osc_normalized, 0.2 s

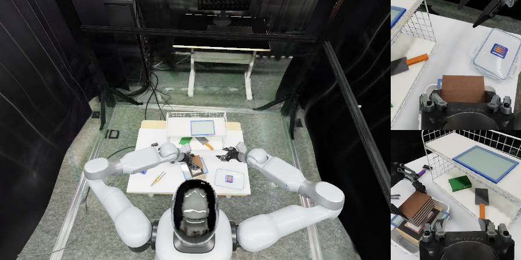R 517 -152 206, 48 54 -69, 74 -67 -1, 63. L 478 -15 145, 20 -53 -83, -94 -34 -2, 76. Camera -140 5 1406, 57 0 -82, 1 -100 1

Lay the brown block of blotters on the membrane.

[0.000, 0.000, 0.000, 0.000, 0.000, 0.000, -0.24, -0.011, 0.027, -0.027, 0.024, 0.026, 0.007, -0.23]
